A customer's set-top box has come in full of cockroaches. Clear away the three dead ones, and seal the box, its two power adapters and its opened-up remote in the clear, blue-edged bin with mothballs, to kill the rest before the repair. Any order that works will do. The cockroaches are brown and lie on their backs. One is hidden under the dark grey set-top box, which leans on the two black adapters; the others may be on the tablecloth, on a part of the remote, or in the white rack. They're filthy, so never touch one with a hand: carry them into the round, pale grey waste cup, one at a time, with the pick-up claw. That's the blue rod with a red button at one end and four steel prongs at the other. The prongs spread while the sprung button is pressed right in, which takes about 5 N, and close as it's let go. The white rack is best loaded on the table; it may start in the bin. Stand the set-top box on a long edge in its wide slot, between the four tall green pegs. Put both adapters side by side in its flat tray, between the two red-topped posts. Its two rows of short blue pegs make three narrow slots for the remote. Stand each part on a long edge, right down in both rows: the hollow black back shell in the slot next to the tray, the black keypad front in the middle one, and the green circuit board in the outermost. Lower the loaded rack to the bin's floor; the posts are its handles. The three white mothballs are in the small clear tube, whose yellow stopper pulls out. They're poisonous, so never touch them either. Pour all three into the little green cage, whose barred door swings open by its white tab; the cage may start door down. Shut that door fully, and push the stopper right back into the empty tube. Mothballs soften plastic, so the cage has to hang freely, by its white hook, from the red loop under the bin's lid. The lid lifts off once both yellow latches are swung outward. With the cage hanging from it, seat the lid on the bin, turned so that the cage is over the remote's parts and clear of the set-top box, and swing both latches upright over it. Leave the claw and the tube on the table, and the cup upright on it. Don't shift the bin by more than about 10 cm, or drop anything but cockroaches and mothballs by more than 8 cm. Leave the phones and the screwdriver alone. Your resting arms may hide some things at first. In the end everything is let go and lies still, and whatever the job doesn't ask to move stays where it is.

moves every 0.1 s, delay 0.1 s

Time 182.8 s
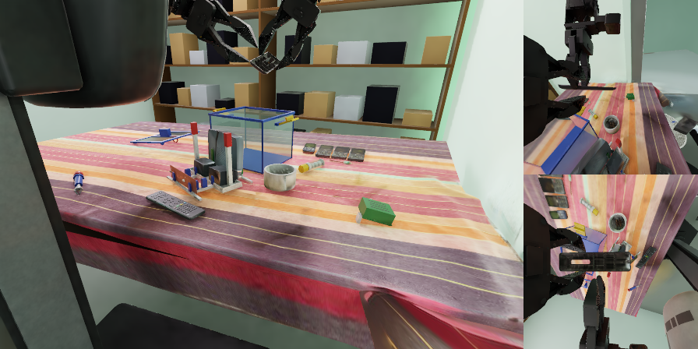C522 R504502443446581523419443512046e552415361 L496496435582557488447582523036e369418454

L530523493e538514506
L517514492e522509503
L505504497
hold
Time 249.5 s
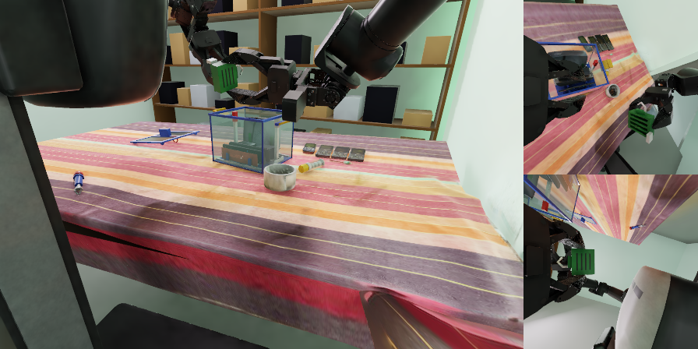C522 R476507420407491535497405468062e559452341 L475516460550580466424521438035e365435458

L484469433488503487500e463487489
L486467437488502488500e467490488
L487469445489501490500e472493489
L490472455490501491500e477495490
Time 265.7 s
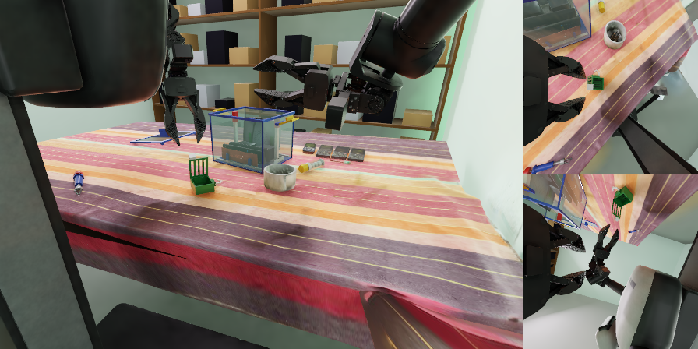C522 R495509413407491534497405468046e558452334 L452552426516594469411500455046e368449459

L501496501
L501497501
L501498501
L501498501
L501498501
L501499501
L501499501
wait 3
R501506503501499496500e501500503
R504523509504495486500e503499515
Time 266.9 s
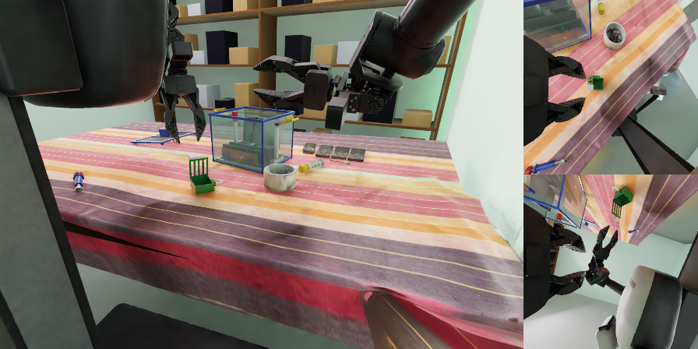C522 R495510413406492534497405468046e559452336 L452550426516594469410500455046e368449459

R511543520507491474500e505497530
R523555532511488465500e505493543
R537556542514486459500e503488549
R548546551516486457500e500483549
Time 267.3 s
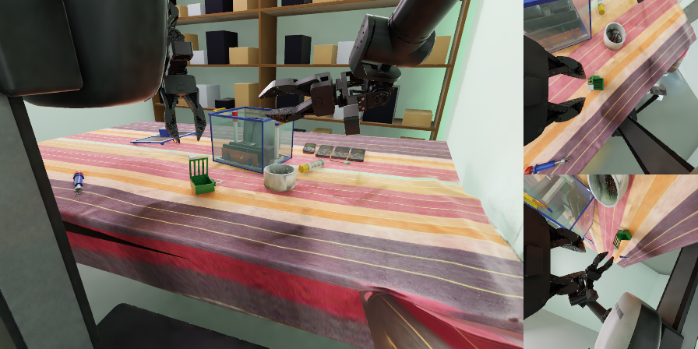C522 R502528422406526522466418454046e560450347 L452550426516594469411501455046e368449459

R553531555516487461500e497480545
R547516550514489469500e495482536
R532507533509494480500e496488522
R513502513504498492500e498495508
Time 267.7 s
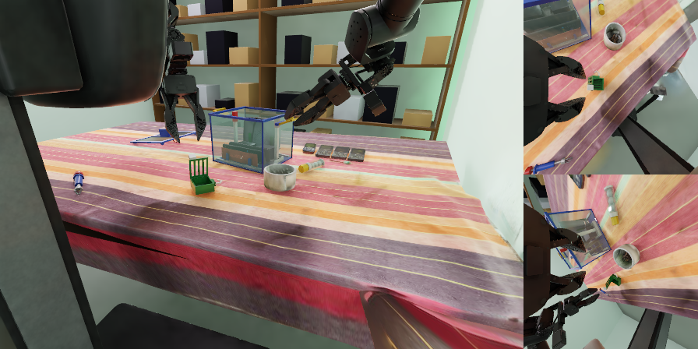C522 R520540443426565518443453433046e559444363 L452550426516594469411501455046e368449459

R504501501
hold
hold
hold
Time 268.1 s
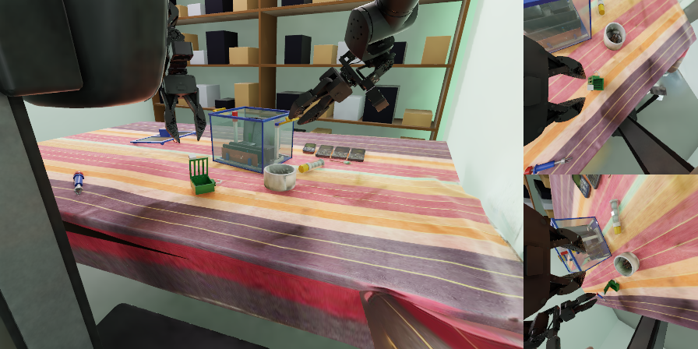C522 R523540445429568518442457431046e558443366 L452550426516594469411501455046e368449459

R502505500500498497500e499499504
R509516503502495491500e497498512
R517529507504490484500e495497522
R525539509506484478500e491496531
R530542513508478473500e487495539
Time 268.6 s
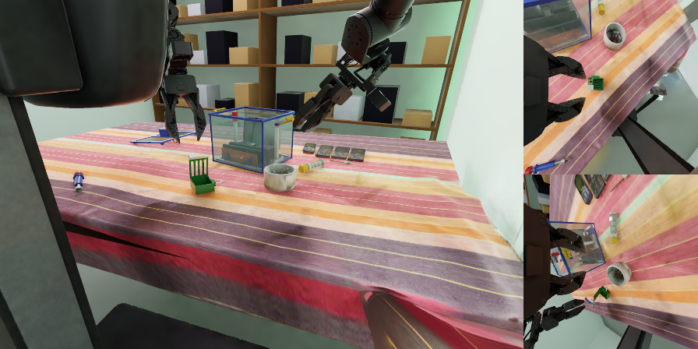C522 R528548447439578515444471423046e557442372 L452550426516594469411501455046e368449459

R532542515509472471500e482495544
R529536518509466471500e477496547
R524530518508462473500e473496547
R517523517507459476500e470497545
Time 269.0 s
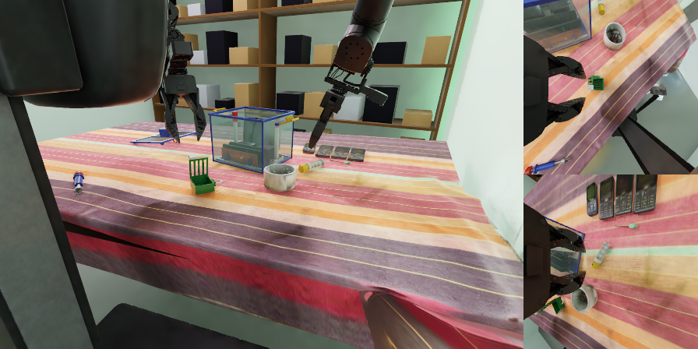C522 R539562455470595509477502403046e549439389 L452550426516594469411501455046e368449459

R512517513505458480500e468498541
R506512508502459484500e467499537
R505508504499463486500e468500531
R504505500497470489500e472501525
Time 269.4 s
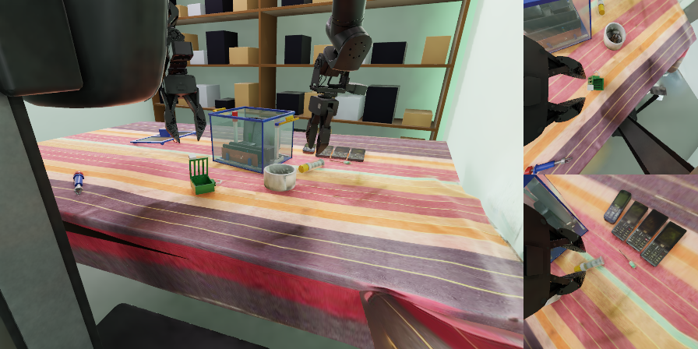C522 R543568461492600505537508407046e536438404 L452550426516594469411501455046e368449459

R503503498496478493500e479501518
R503502497497487496500e487502510
R502502499499495498500e495501504
R500501498
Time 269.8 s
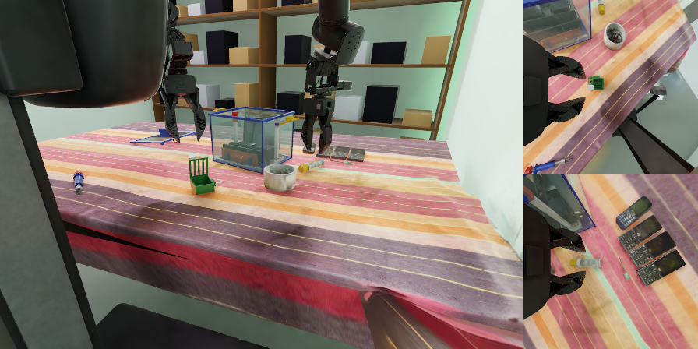C522 R544568461500600500561500421046e529438411 L452550426516594469411501455046e368449459

hold
hold
hold
hold
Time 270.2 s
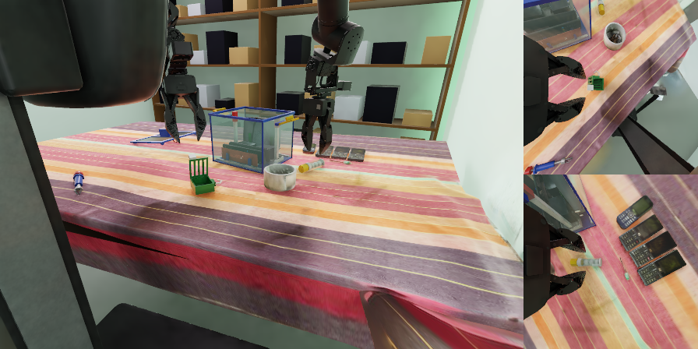C522 R544569461500600500562500421046e528439411 L452550426516594469411501455046e368449459

R500507500
R501513499
R500517498
R499512499
R498512500
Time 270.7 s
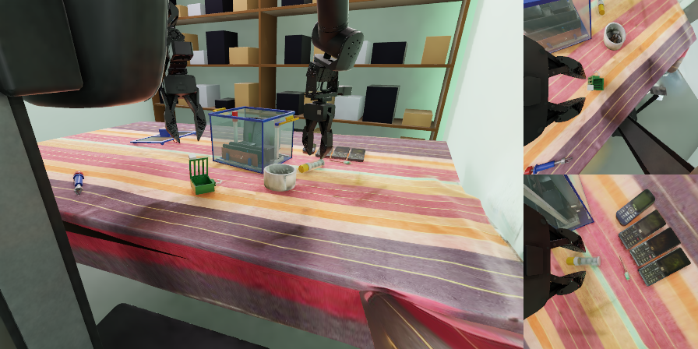C522 R544573460501600500561500421046e528442411 L452550426516594469411501455046e368449459

R499514501
R498517500
R498516499
R497510499
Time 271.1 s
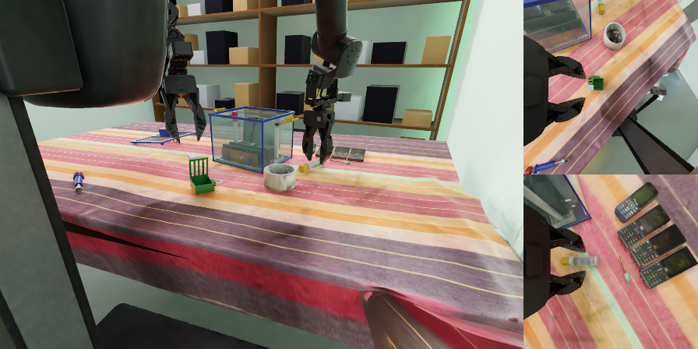C522 R544579461501600500561500421046e528447412 L452550426516594469411501455046e368449459

R498506500
R498503501
R498504500
R498504500
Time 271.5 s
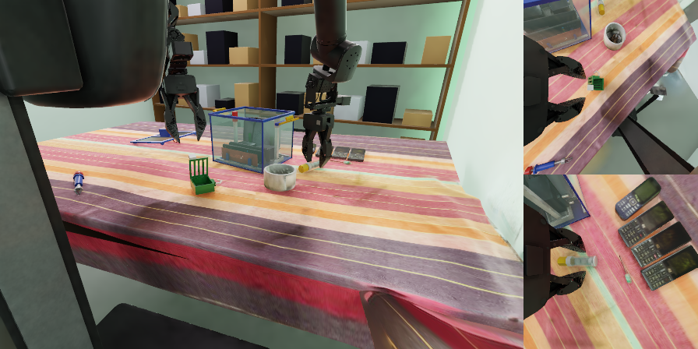C522 R544580461501600500561500421046e527449412 L452550426516594469411501455046e368449459

R498504500
R498503500
R497502500500500500460
R497501500500500500460
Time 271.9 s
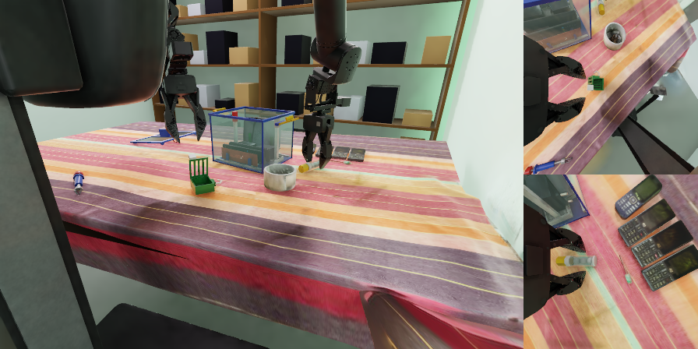C522 R545581461501600500561500421042e527450412 L452550426516594469411501455046e368449459

R497501499500500501463
R499500500500500501475
R499500500500500501475
R500501500500500500475
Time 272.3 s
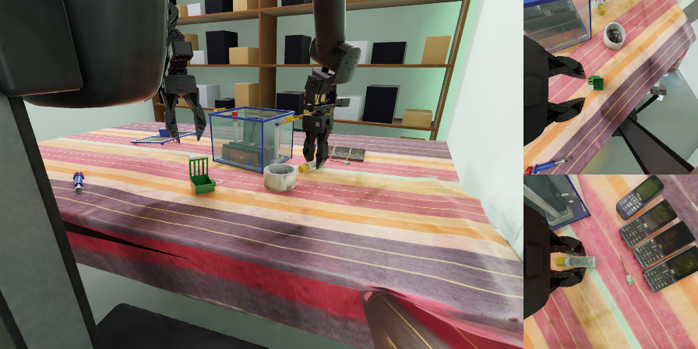C522 R544581461501600500562500421026e527450412 L452550426516594469411501455046e368449459

R499497500
R499493500
R500491500
R501491500
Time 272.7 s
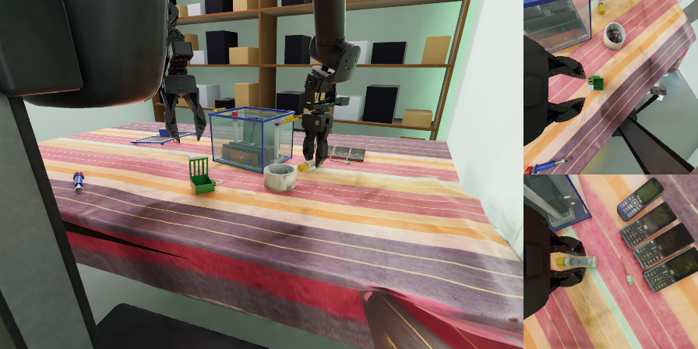C522 R543579461500600500562500421026e527448412 L452550426516594469411501455046e368449459

R502492499
R501493500
R501494500
R501495499
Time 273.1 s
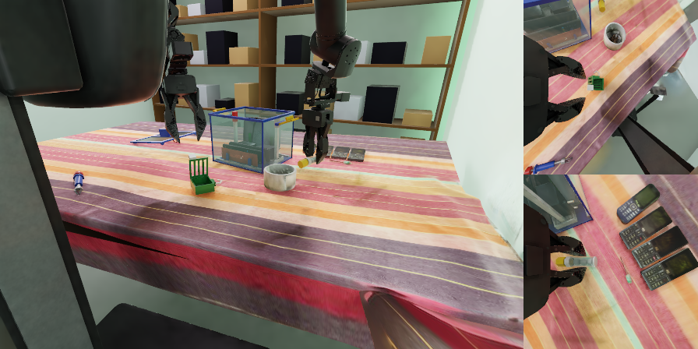C522 R543577461500600500562500421026e528446412 L452550426516594469411501455046e368449459

R501495499
R501495500
R501495500
R501495500
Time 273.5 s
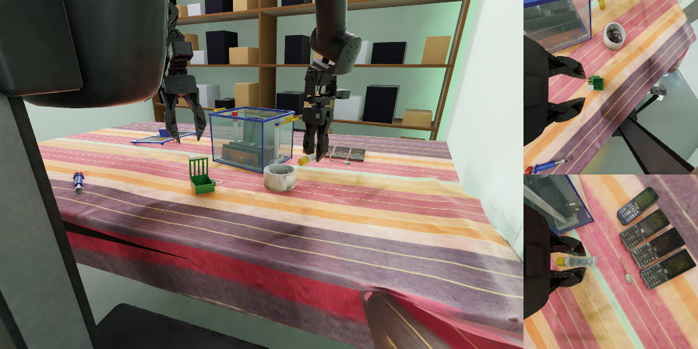C522 R543575461500600500562500422026e528444412 L452550426516594469411501455046e368449459

R501495499
R501495499
R500495499
R500495499
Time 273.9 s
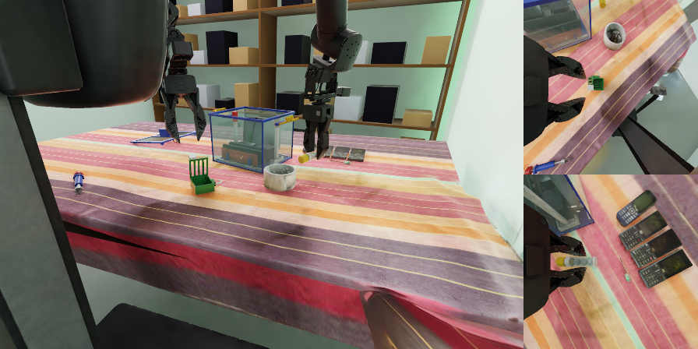C522 R544573461501600500562500421026e528442412 L452550426516594469411501455046e368449459

R500495499
R501497499
hold
hold
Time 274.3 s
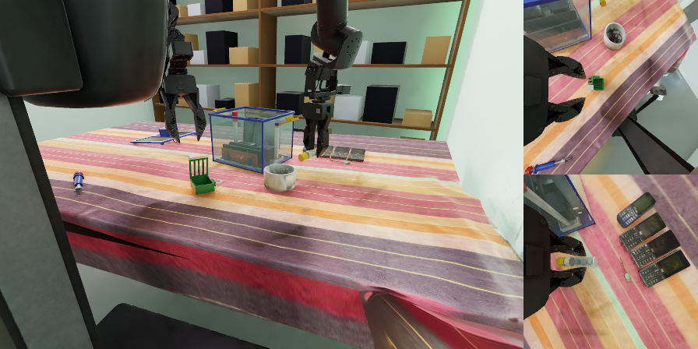C522 R543572461500600500562500422026e528441411 L452550426516594469411501455046e368448459

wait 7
L504490506500501501500e505491501
L513464518499503504500e515471500
L526431529499505505500e525448497
L537406531500507503500e529434491
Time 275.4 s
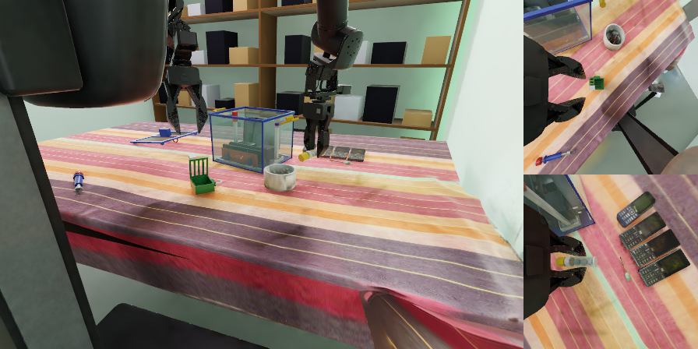C522 R544572461500600500562500421026e528441411 L454541430510593465409494458046e371441459

L535403523501507501500e526436485
L525430513502505500500e517455487
L512469506502503499500e508480493
L503494501
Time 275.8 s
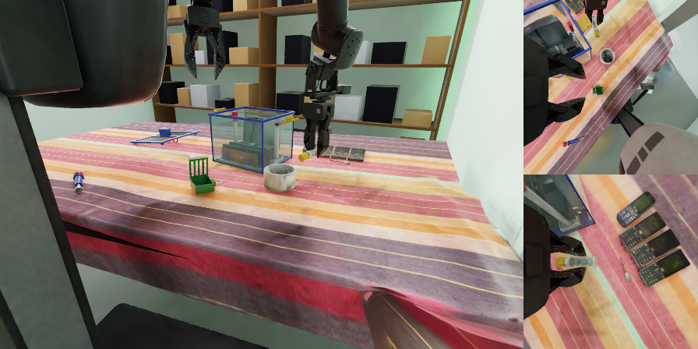C522 R544572461500600500562500421026e528441411 L465510437506593465406493465046e380421455

hold
hold
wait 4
R495498489498504504490e506497495
R478492463495513515490e521489482
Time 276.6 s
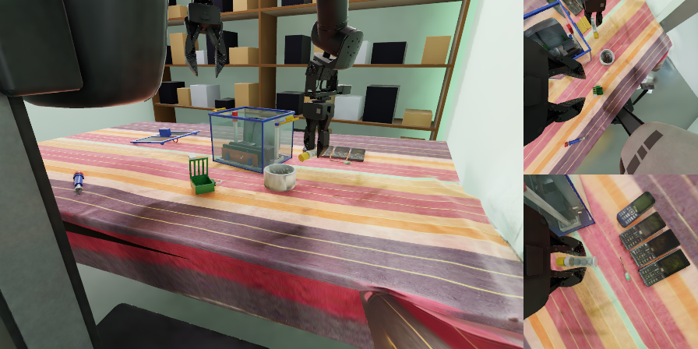C522 R543571460499600500561500421026e530440410 L465509437506593465406493466046e380420455

R451480440492522528490e538481464
R425461437491527539490e546479449
R409441455494526543490e543483443
R415433477498520539490e533488447
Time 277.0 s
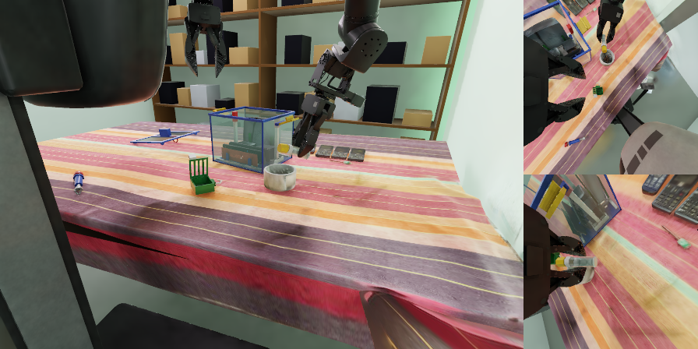C522 R521561438457590495531509405026e542434397 L465509437506593465406493466046e380420455

R442447492501511527490e520494464
R475475499502504512490e508498485
R494493501
R498499500
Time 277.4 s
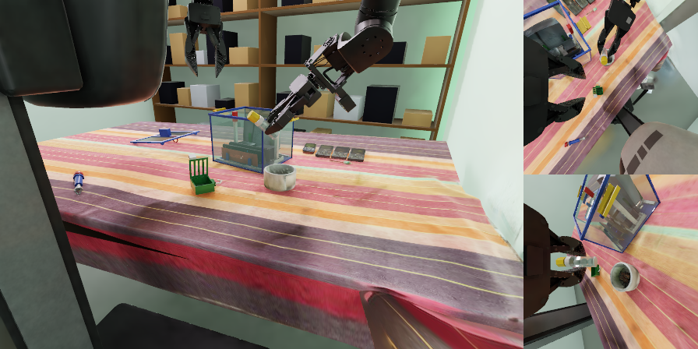C522 R502544434431573503513516402026e551432384 L465509437506593465406493466046e380420455

hold
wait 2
R485500498498503505490e502505498
R451497493494512518490e508521490
R418488488488524533490e514539479
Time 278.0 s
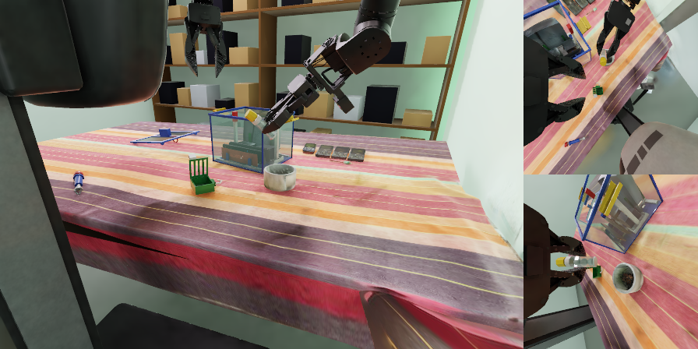C522 R498544434427568505507515401026e552435382 L465509437506593465406493466046e380420455

R409477486481531541490e516549467
R425469490478532540490e514547461
R450468496480528533490e509537463
R473478497486518521490e505522474
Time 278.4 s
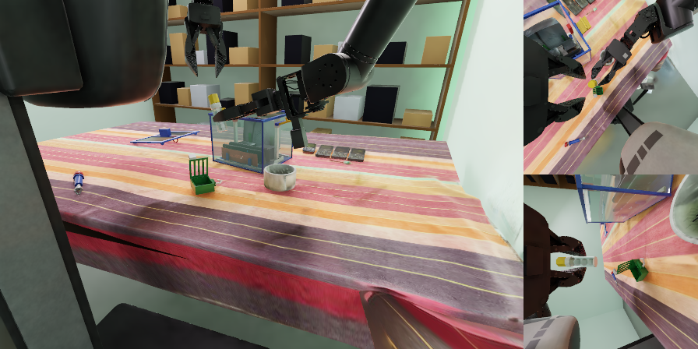C522 R466533431409525533462477411026e557450370 L465509437506593465406493466046e380420455

R489491498494507509490e501510489
R497498500499502503490
hold
hold
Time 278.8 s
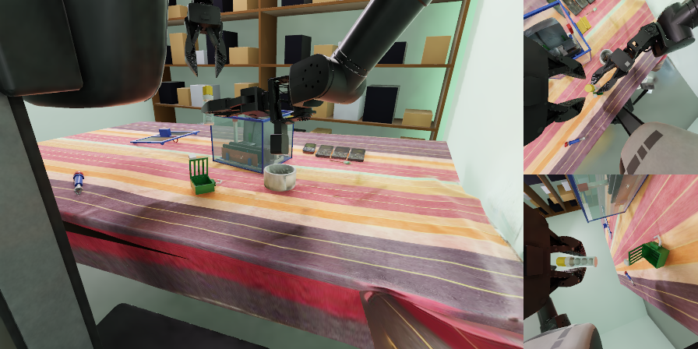C522 R463530430409520537458469414026e558454365 L465509437506593465406493466046e380420455

hold
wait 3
L500510496499500501500e505504501
L502530488e513511503
L501537485498501502500e515514503
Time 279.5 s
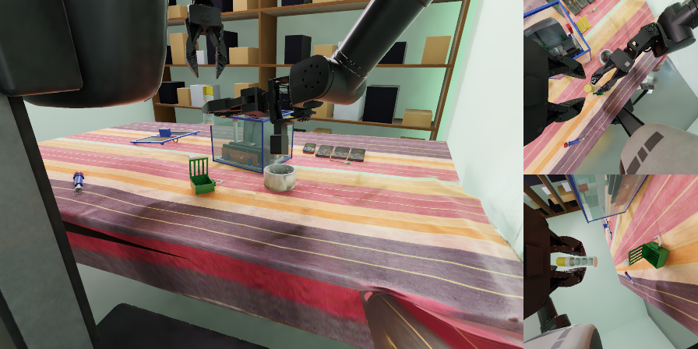C522 R463530430409519538458469415026e558455365 L466512436506593465406493466046e381421455

L497523489499501503500e509509502
L498507497
hold
hold
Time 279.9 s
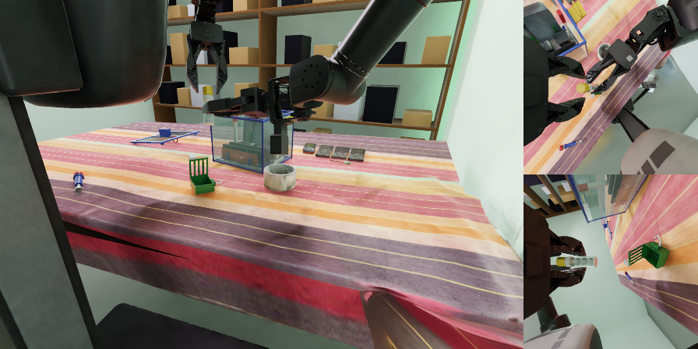C522 R463530430409519538458469415026e558455365 L465520433503593464406490467046e385424456

hold
hold
L501500500500500499460
L500500500500500499460
L500500500499500500463
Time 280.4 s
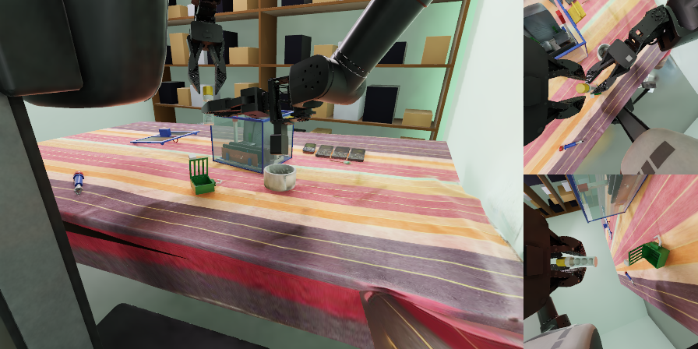C522 R463530430409519538458469415026e558455365 L466520433504593464406491467031e384424456

L500500500499500500477
L500500500500500500477
L500499500500500500477
hold
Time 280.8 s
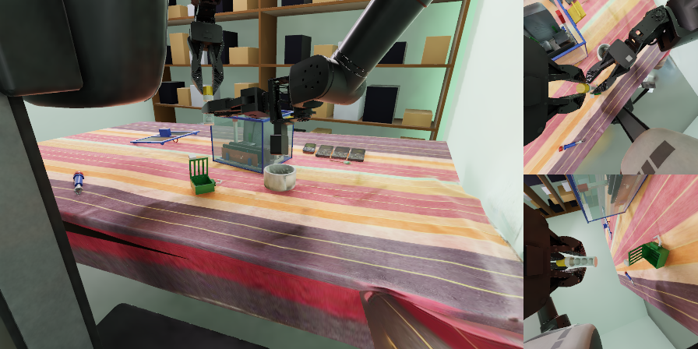C522 R463531430409519538458469415026e558455365 L466520433504593463406491467024e384424456

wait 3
R500502499 L500498500
R500503499 L500496501
R501505498 L500495502
R501507497 L500495502
R501507497 L500496502
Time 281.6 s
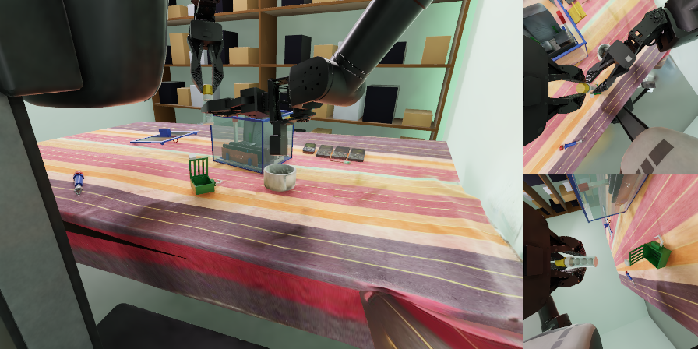C522 R463531430409519538458470414026e558455366 L465519433504593463406491467024e384424456

R501506498 L500496502
R501505497 L500495502
R500506497 L500495502e497505502
R500505498 L500495502e496505502
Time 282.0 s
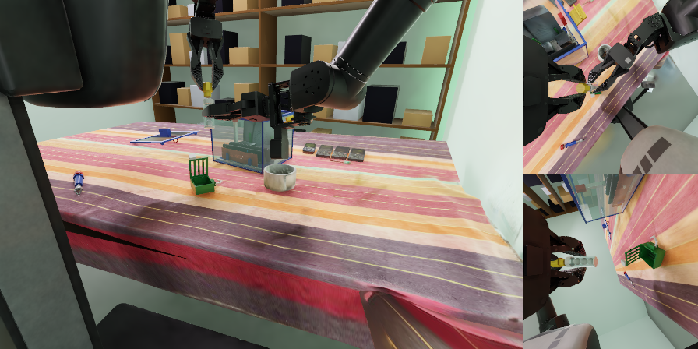C522 R463533429409519538458469415026e558456366 L465517434504593464406491467024e383423456

R500506498 L500496501
R500506497 L500496501
R500506497 L500496502
R500504498 L500496502
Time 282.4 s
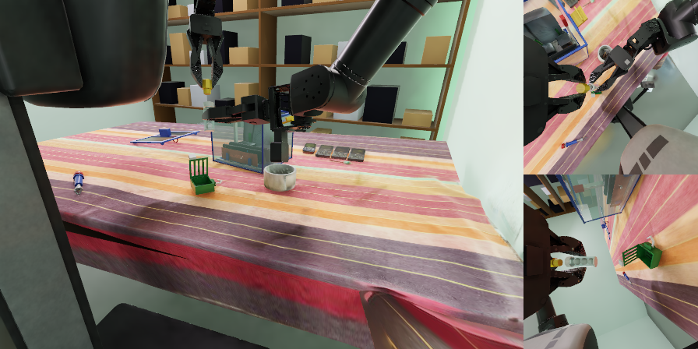C522 R463535429409519538458469415026e557457367 L465515434504593463406491467024e382424456

R500502499 L500497502
hold
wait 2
R498525490493501498490e498507505
R493577463476504495490e492525513
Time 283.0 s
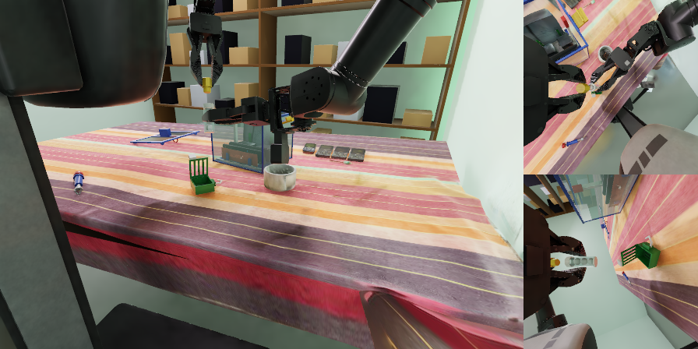C522 R463537428410520538457468415026e557459368 L465515435504593463406491467024e382424456

R486615430464505493490e485541516
R485597425468503494490e486538511
R491545456484501497490e493519503
R497510489496500499490
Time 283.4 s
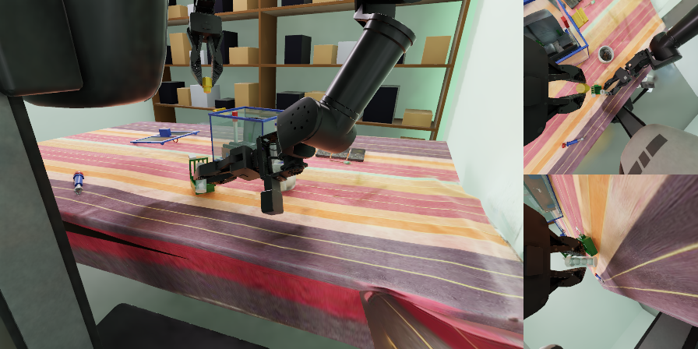C522 R459572406414542531449443436026e553470372 L465514435504593463406491467024e382424456

hold
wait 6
R500502498492500500490
R500504496484499499490
R499501499482499498490
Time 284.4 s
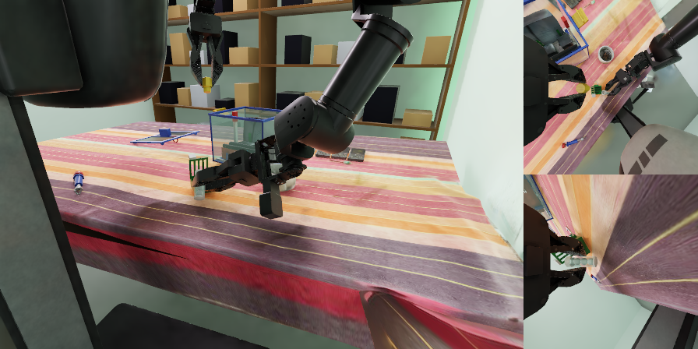C522 R459574405415545526449438441026e552469374 L465514435504593463406491467024e382424456

R500500501483499498490
R500498501483499498490
R500498502482500498490
R499497503482500498490
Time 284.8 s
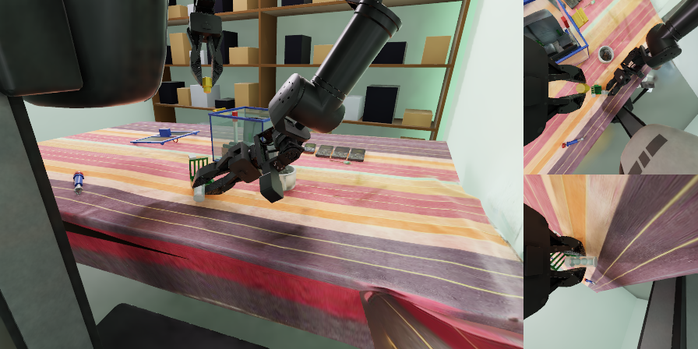C522 R459574403416553512447426460026e551463381 L465514435504593463406491467024e382424456

R499497504483500498490
R500497506484500498490
R501498506484500498490
R501499506488500498490
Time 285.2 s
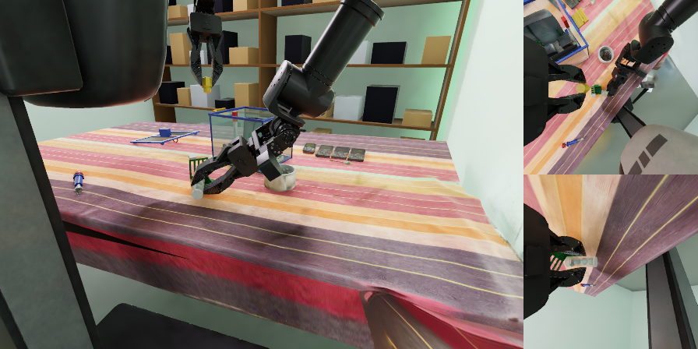C522 R459573403418557497445419481026e548459389 L465514435504593463406491467024e382424456

R501500506491499499490
R501500504493500499490
R500500505496500499490
R500499502497500499490
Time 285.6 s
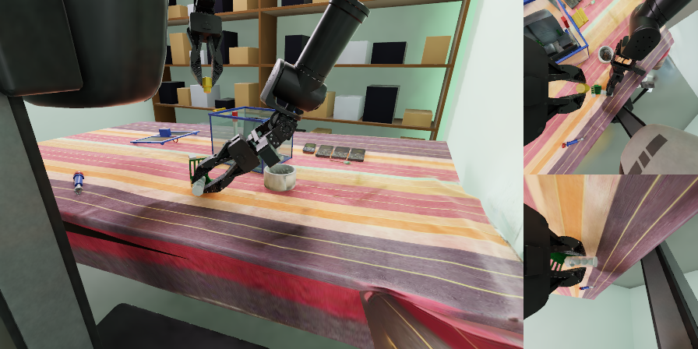C522 R459573404419557490443418492026e544457395 L465514435504593463406491467024e382424456

R500499502497500500490
R501499503497500500490
R501499503497500499490
R500499502496500499490
